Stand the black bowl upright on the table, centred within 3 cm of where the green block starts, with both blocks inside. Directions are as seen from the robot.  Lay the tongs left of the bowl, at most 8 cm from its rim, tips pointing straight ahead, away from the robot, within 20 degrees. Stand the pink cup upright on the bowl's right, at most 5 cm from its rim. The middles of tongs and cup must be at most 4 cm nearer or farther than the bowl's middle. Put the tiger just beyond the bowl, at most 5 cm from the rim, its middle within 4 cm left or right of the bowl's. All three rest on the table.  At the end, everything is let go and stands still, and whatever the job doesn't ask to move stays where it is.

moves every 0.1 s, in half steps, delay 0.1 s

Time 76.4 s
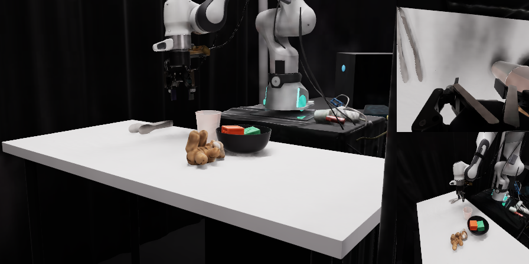C511 R484548636506600493578491438073e556402678

R449524569507496504500
R443526569507496504500
R437528576509496505500
R446524564508496502500
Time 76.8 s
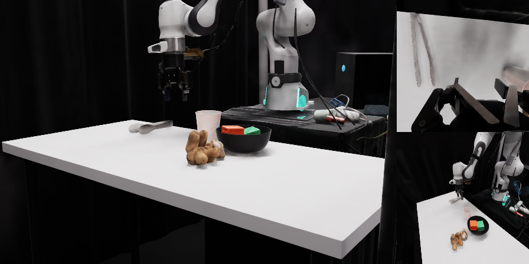C511 R477550647504600494579493438073e553403678

R444526565508496502500
R441526568507496504500
R434528577507498504500
R446526564507498504500
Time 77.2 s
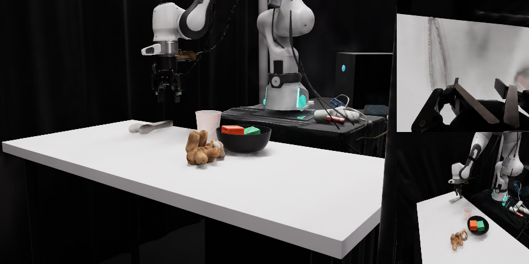C511 R469552657503600496579495439073e548405678

R446526564508498502500
R448524560508498502500
R448524558506498502500
R453522555506498502500
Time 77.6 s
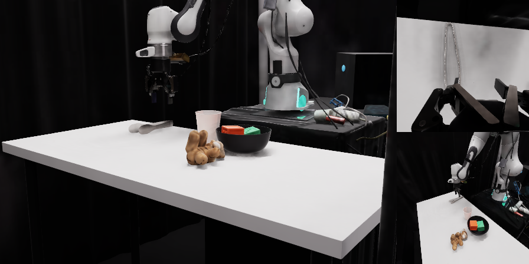C511 R464554664502600497579497439073e545407679

R460522547
R467524536
R473526528
R479526521
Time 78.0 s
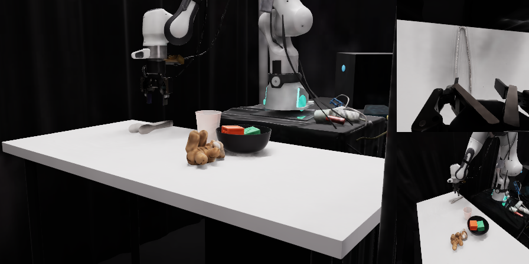C511 R459556671501600499580498440073e541409679

R482526518
R483526516
R483524516501500502500
R483524516
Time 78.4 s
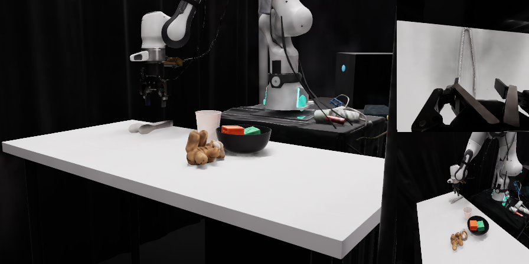C511 R457558674501600499580499440073e539410679

R486520513
R490516507
R491512502
R492510500
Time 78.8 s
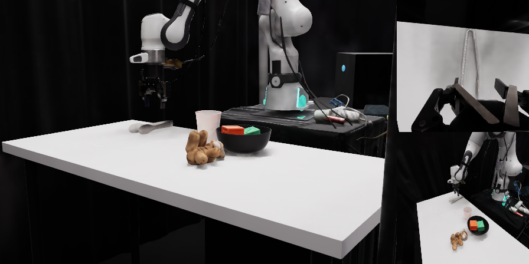C511 R456559675500600499580500440073e537411678

R492510498
R494508500
R498506501
hold
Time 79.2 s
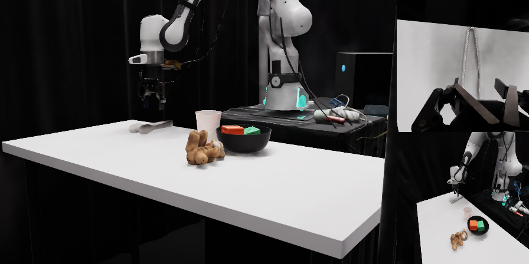C511 R455561675500600500580500440073e536412678

hold
hold
R501496498
R501496498
R502496499
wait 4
R499518502500496500500
R495538503500494500500
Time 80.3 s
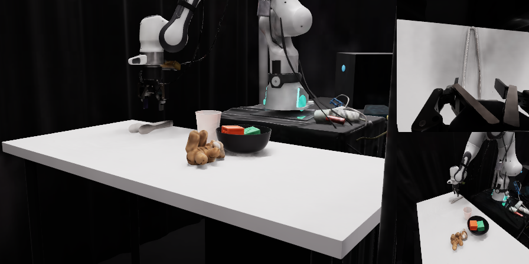C511 R455561675500600500580500440073e535413678

R495560505500492500500
R494578507502492499500
R492588506
R491588504
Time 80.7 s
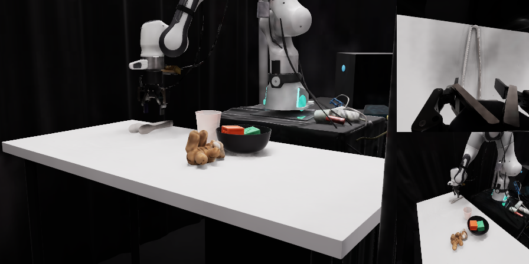C511 R456568675500600499582499443073e531416677

R489572501
R489554501
R489534501
R489520501
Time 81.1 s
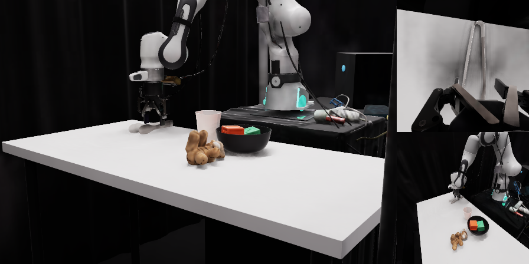C511 R455577676501600500583500444073e526421676

R491514502
R493512502
R495512503500500500460
R496512501500500500460
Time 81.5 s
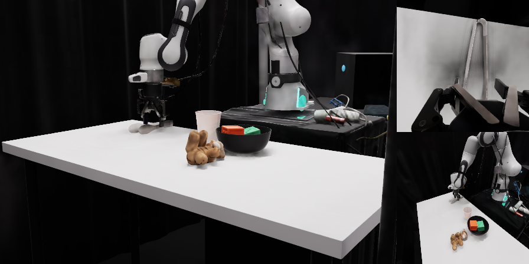C511 R455577676501600500582500443072e525422676

R496512501500500500460
R496512501500500500460
R498512501500500500460
R498512501500500500469
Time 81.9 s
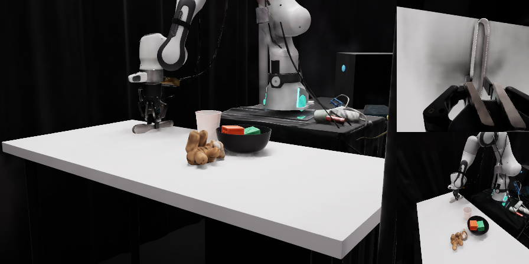C511 R454577675500600500582500443027e525422676

R499512502500500500472
R499512502502500501472
R499512502502500501472
R499512502
R499512502
R499512502
R499512502
R501498502
R501482502
R505460504
R508436502
R508438502
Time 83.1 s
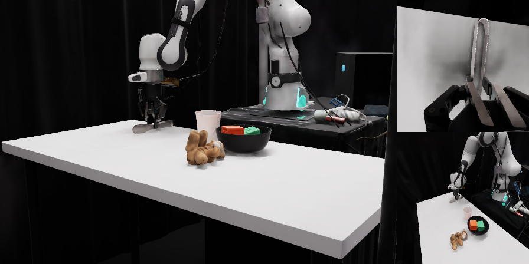C511 R454576676500600499582500443027e526421676

R512442503
R520454504
R524466505
R524472505
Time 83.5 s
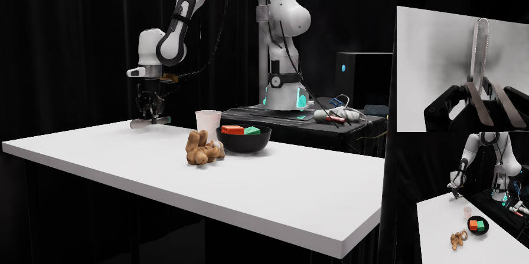C511 R452573675498600499582501443027e527420677

R524474505
R520474502
R515478500
R509486498
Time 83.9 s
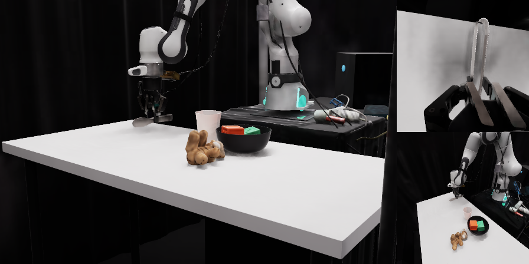C511 R455570676500600500583500444027e530418677

R502494501
hold
R495506503
R496508501
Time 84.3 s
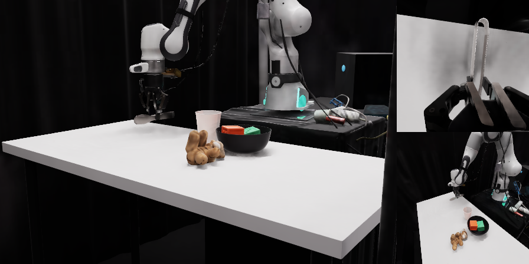C511 R456568676500600500582500443027e531416677

R494508500
R494508500
R494508500
R494508500
R494506500
R494506500
R492504500
R492502500
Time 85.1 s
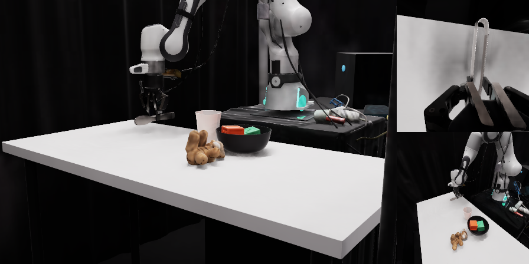C511 R456569676500600500582500443027e531416677

R494500498
hold
hold
hold
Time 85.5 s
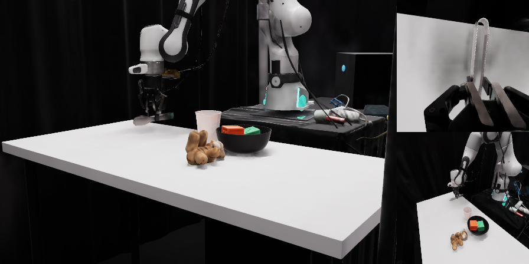C511 R455569676500600501582500443027e531416677

hold
R502470501
R502442501
R511398491
R524360482
R555352453496502499490
R585360427496504499490
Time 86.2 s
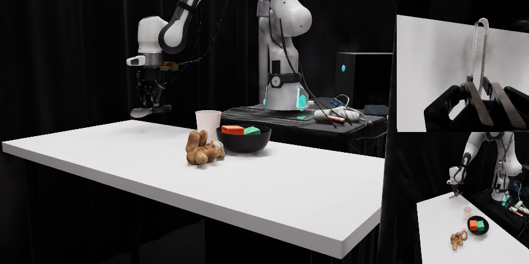C511 R453556675499600502582502443027e538411679

R585406437
R590442438
R587470444
R587484442
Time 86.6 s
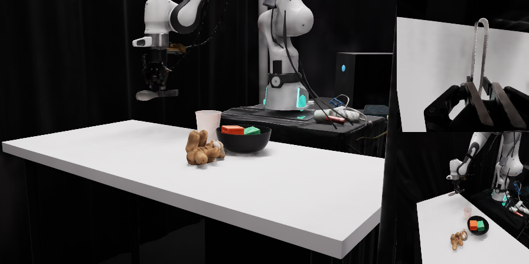C511 R463544664499600501581501442027e550403682

R572488452
R572488446498502499490
R573486440
R578488431
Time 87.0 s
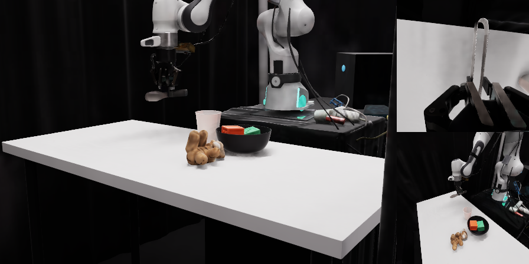C511 R471544657500600502580501441027e555401682

R566488442
R568488443
R569488441496502501490
R575488434
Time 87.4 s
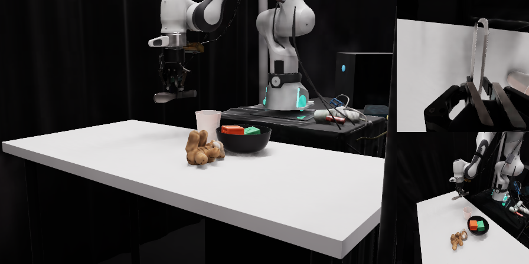C511 R480544648501600502580500440027e558400682

R563488445
R566490444
R568490443
R577490435497500503490
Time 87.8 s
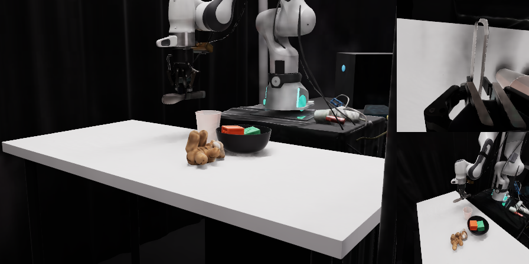C511 R488545639502600502579500439027e561400681

R565490448
R566490444
R568490445497502503490
R574490436
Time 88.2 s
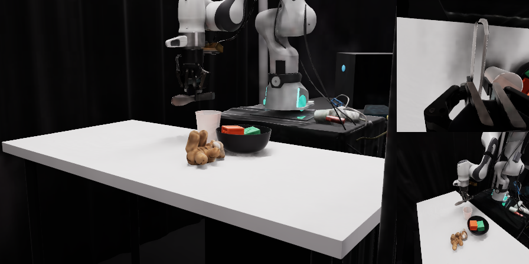C511 R496545630501600502579500438027e563399680

R562490449
R565490448
R565490446
R571490439495502503490
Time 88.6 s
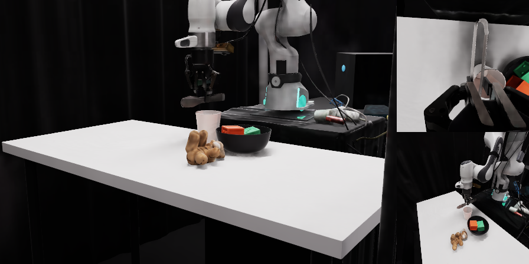C511 R504545621501600502578500438027e565399678

R562490451
R562490449
R565492446
R572492437
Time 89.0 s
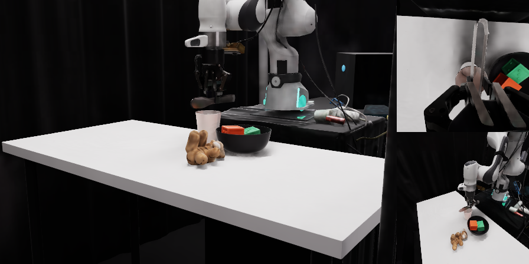C511 R512545613501600502578500437027e566399677

R560492449
R560494444498500501490
R558494442
R563496431498502501490
